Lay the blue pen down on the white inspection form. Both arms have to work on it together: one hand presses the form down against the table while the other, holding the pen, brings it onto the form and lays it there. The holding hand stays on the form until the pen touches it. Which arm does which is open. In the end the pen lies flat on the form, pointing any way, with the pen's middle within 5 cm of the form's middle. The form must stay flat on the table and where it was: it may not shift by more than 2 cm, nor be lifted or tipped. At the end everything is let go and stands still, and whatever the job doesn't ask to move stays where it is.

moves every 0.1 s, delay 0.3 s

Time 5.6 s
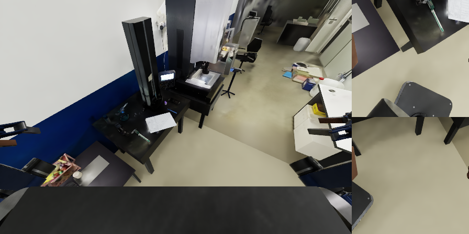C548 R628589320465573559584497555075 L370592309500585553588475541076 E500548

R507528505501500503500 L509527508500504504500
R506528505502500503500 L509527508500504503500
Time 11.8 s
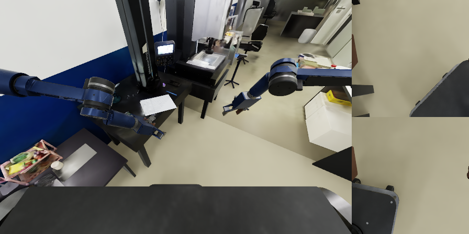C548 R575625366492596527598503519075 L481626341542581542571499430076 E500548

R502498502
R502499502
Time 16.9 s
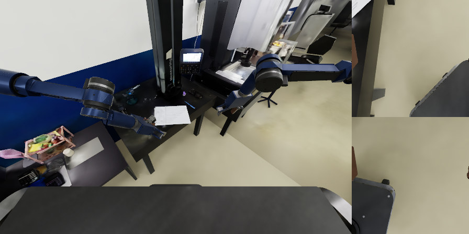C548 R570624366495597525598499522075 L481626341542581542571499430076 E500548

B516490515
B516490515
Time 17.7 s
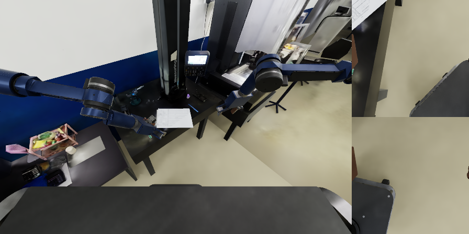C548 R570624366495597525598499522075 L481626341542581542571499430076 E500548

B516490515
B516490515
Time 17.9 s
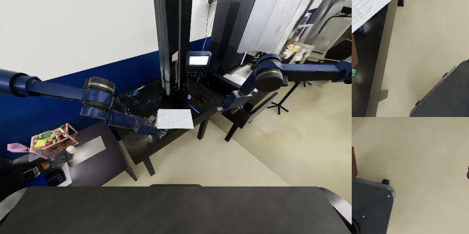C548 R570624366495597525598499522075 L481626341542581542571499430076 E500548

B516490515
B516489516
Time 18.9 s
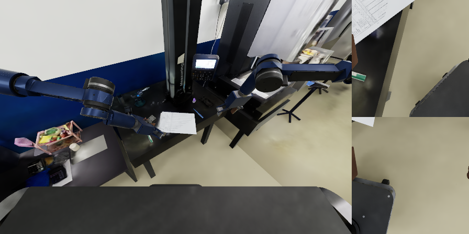C548 R570624366495597525598499522075 L481626341542581542571499430076 E500548

B516490515
B516490515
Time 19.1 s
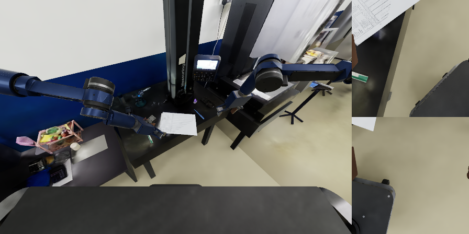C548 R570624366495597525598499522075 L481626341542581542571499430076 E500548

B516490515
B516490515
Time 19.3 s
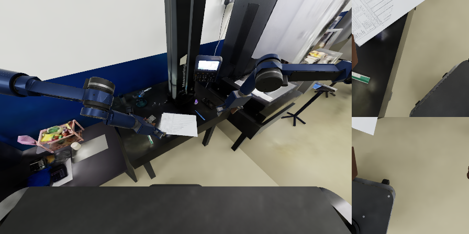C548 R570624366495597525598499522075 L481626341542581542571499430076 E500548

B516490515
B516489515
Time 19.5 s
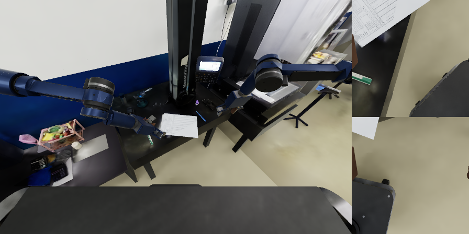C548 R570624366495597525598499522075 L481626341542581542571499430076 E500548

B516489515
B516489515
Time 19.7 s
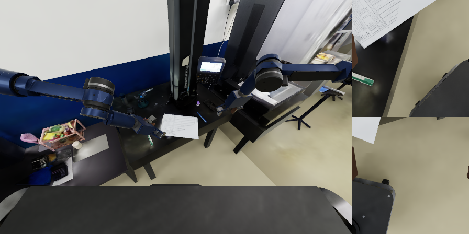C548 R570624366495597525598499522075 L481626341542581542571499430076 E500548

B516490516
B516490515
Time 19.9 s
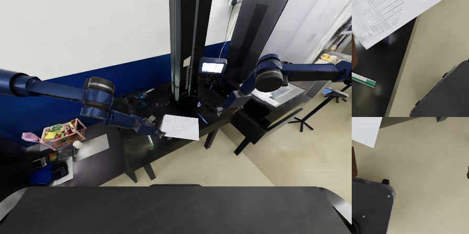C548 R570624366495597525598499522075 L481626341542581542571499430076 E500548

B515490515
B515490515
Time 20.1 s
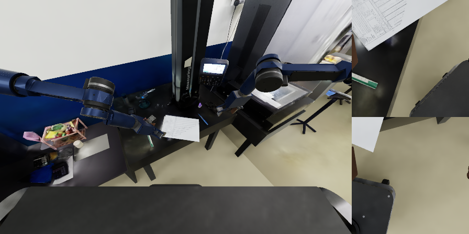C548 R570624366495597525598499522075 L481626341542581542571499430076 E500548

B515490515
B516490516
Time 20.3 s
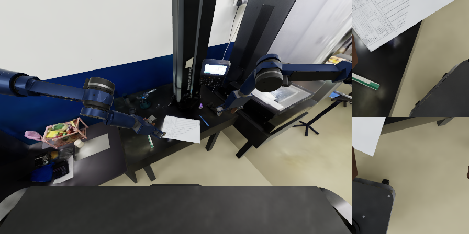C548 R570624366495597525598499522075 L481626341542581542571499430076 E500548

B516490516
B516490515
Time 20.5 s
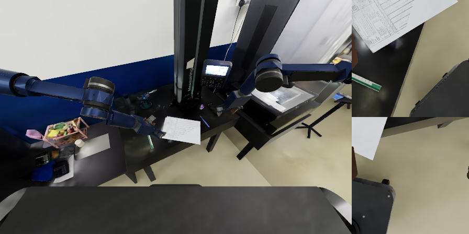C548 R570624366495597525598499522075 L481626341542581542571499430076 E500548

B516490515
B516490515
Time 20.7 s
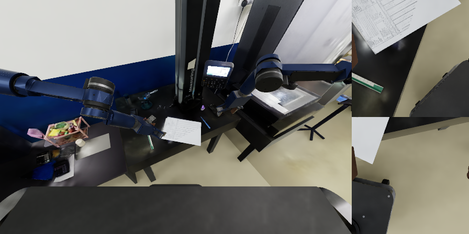C548 R570624366495597525598499522075 L481626341542581542571499430076 E500548

B516490515
B516490515
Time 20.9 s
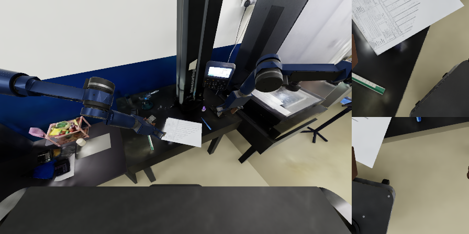C548 R570624366495597525598499522075 L481626341542581542571499430076 E500548

B516491515
B516491515
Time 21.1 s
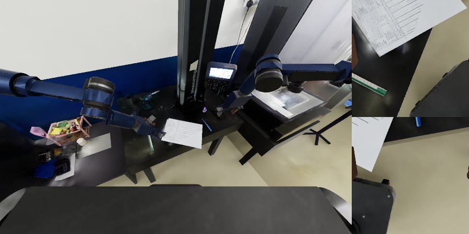C548 R570624366495597525598499522075 L481626341542581542571499430076 E500548

B516491515
B517491515
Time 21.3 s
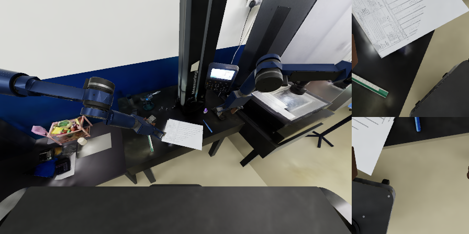C548 R570624366495597525598499522075 L481626341542581542571499430076 E500548

B517491515
B517491515
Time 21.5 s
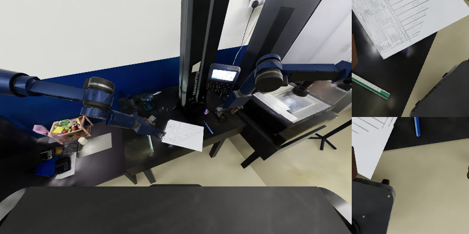C548 R570624366495597525598499522075 L481626341542581542571499430076 E500548

B517491515
B516490515
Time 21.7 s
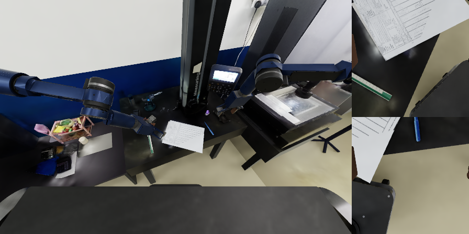C548 R570624366495597525598499522075 L481626341542581542571499430076 E500548

B516490515
B516490515
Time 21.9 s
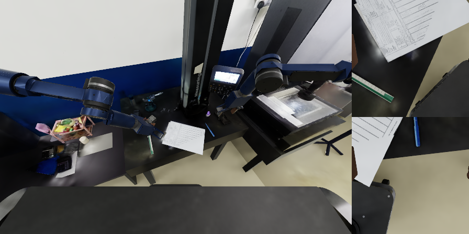C548 R570624366495597525598499522075 L481626341542581542571499430076 E500548

B516491515
B517491515
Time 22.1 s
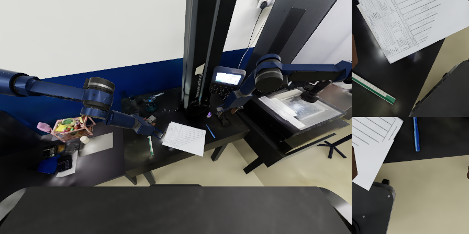C548 R570624366495597525598499522075 L481626341542581542571499430076 E500548

B517491515
B517491515
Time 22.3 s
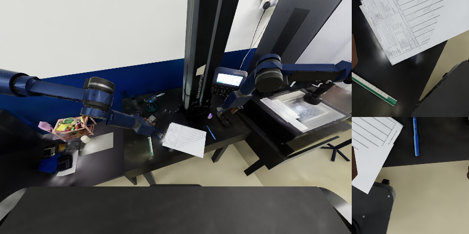C548 R570624366495597525598499522075 L481626341542581542571499430076 E500548

B516491515
B516491515
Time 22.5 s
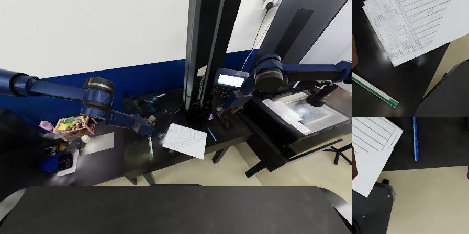C548 R570624366495597525598499522075 L481626341542581542571499430076 E500548

B516491516
B516491516
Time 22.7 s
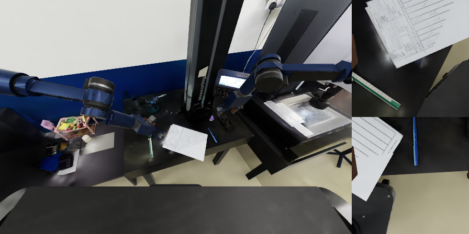C548 R570624366495597525598499522075 L481626341542581542571499430076 E500548

B517490515
B517490515
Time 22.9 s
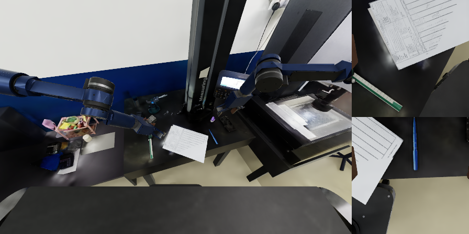C548 R570624366495597525598499522075 L481626341542581542571499430076 E500548

B517490515
B516491515
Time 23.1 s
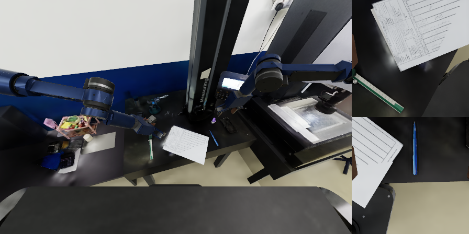C548 R570624366495597525598499522075 L481626341542581542571499430076 E500548

B512493511
B508496507
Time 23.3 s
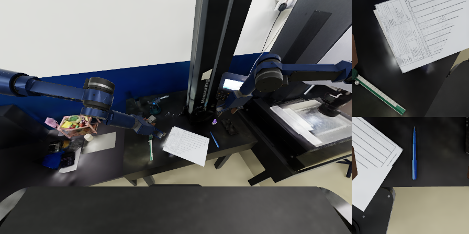C548 R570624366495597525598499522075 L481626341542581542571499430076 E500548

hold
hold
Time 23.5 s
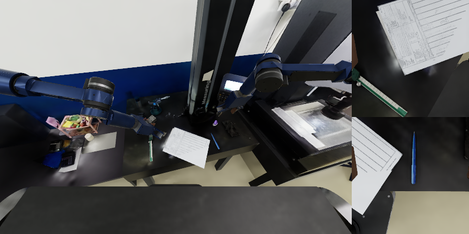C548 R570624366495597525598499522075 L481626341542581542571499430076 E500548

hold
hold
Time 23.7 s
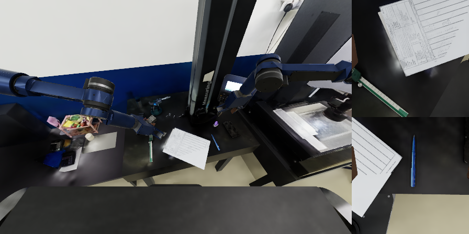C548 R570624366495597525598499522075 L481626341542581542571499430076 E500548

hold
R500510500 L504511503
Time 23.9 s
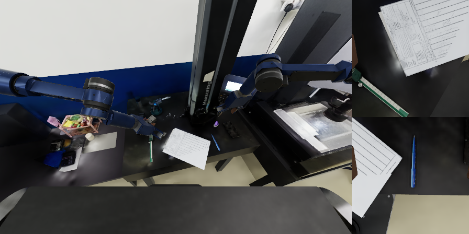C548 R570624366495597525598499522075 L481626341542581542571499430076 E500548

R500520499 L507523506
R502527499 L511540509500500500494
R502532499 L514552512500500500494
R502534498 L515557510499501501486
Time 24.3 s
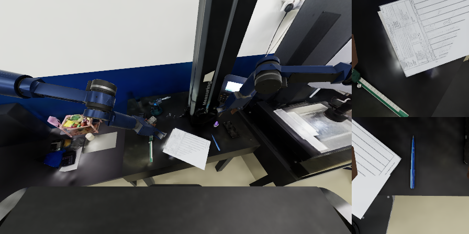C548 R570627366495597525598499521075 L482630342542581542571500430076 E500548

R501534498 L515557510499501501489
R501534498 L515556510499500500484
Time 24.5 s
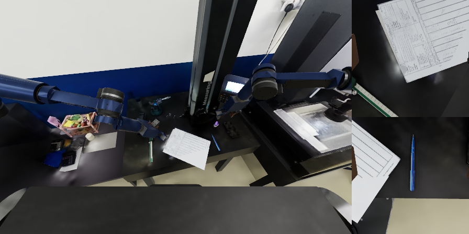C548 R571633366495597525598499521075 L484639345542580542571500430073 E500548

R501534498 L516556511499500500490
R502532498500500500500 L513546509500500500490
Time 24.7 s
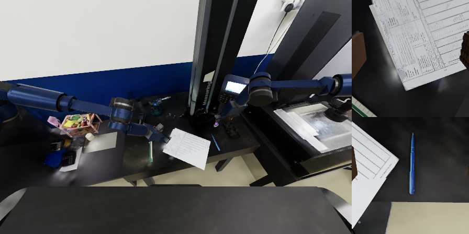C548 R571640366495597525598499521075 L488651348542581542571500430063 E500548

R502530497 L510536506
R501522498 L507526504
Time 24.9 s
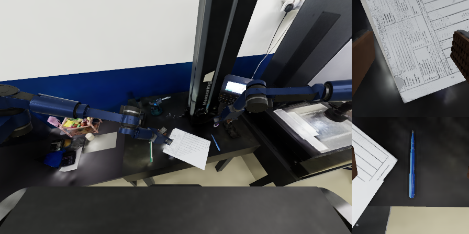C548 R571648366495597525598499521075 L491663351542581542571500430053 E500548

R500516498 L504518502
R500508499 L502508500
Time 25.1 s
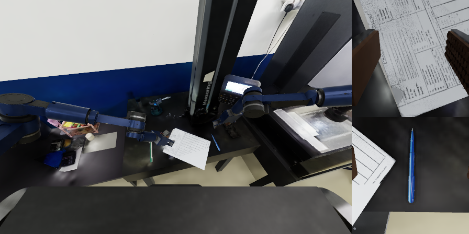C548 R571654366495597525598499521075 L493673354542581542571500430047 E500548

R500502499
hold
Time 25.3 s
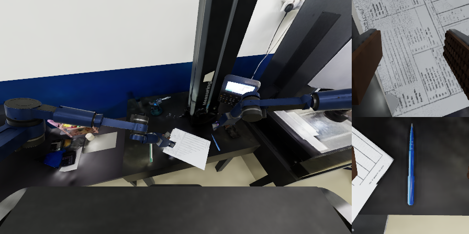C548 R571659366495597525598499521075 L495678354542581542571500430046 E500548

hold
R501510498500500500489 L500503500500500500485
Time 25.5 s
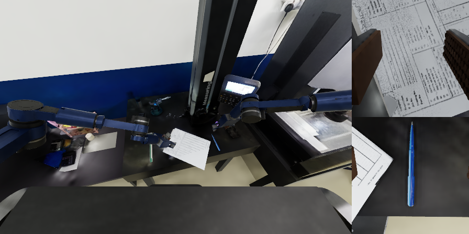C548 R572660365495597525598499521075 L495679354542581542571500430046 E500548

R501519497500500500489 L501505500500500500485
R501531493500500500471 L500508500500500500470
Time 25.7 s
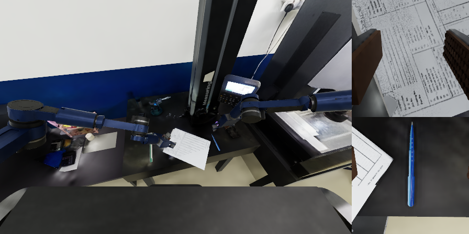C548 R572660365495597525598499521075 L495679354542581542571500430046 E500548

R501540491500500500478 L500510500500500500479
R502543489499500500481 L500510499500500500481
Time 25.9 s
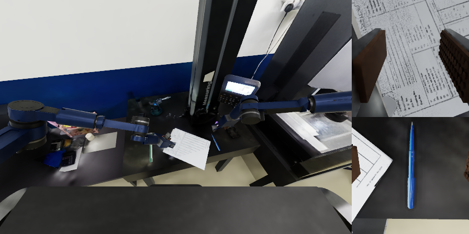C548 R572663365495597525598499521068 L495680354542581542571500430035 E500548

R502543490499500500494 L500510499500500500494
R501535492 L499511500
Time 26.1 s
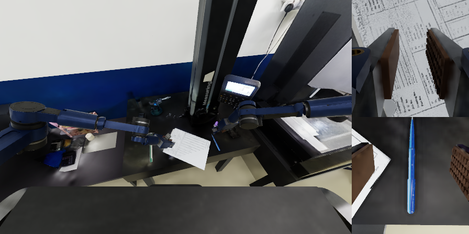C548 R572670364495596526598499521048 L495682354542581542571500430013 E500548

R500526494 L499511500
R500517497 L500508499
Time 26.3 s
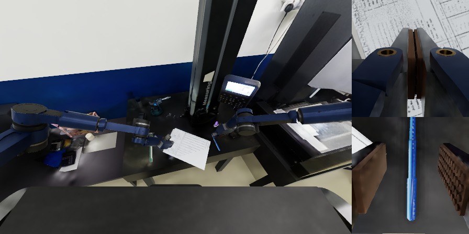C548 R572677363495597526598500521039 L495683354542581542571500429000 E500548

R500512497 L500506499
R500508498 L500505500
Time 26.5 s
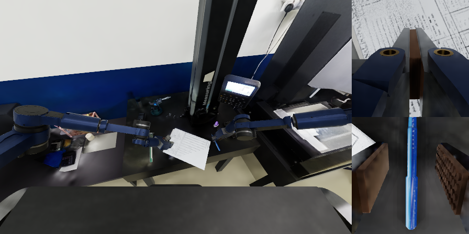C548 R572686361495597525598500521036 L495686354542581542571500429000 E500548

R500505499 L500504500
L500503500
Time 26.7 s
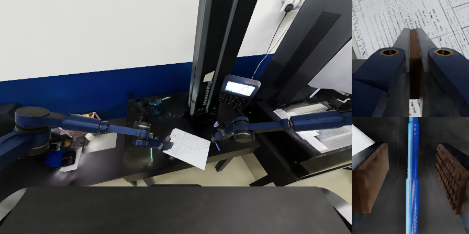C548 R572689361495597525598500521036 L495688354542581542571500429000 E500548

L500502500
hold
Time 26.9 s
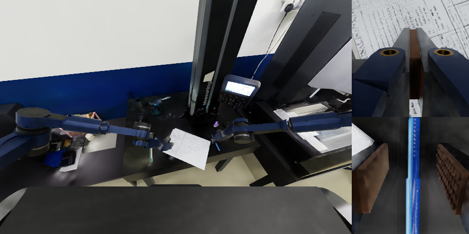C548 R572691360495597525598500521036 L495689354542581542571500429000 E500548

hold
hold
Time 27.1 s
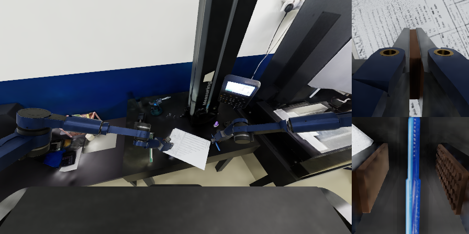C548 R572691360495597525598500521036 L495690354542581542571500429000 E500548

hold
R501500500500500500465
R500499500500500500465
R500499500500500500479
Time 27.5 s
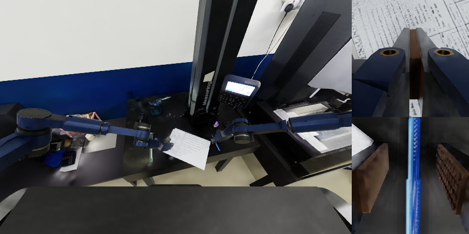C548 R572691360495597525598500521036 L495690354542581542571500429000 E500548

R500500500500500500492
R500500500500500500492
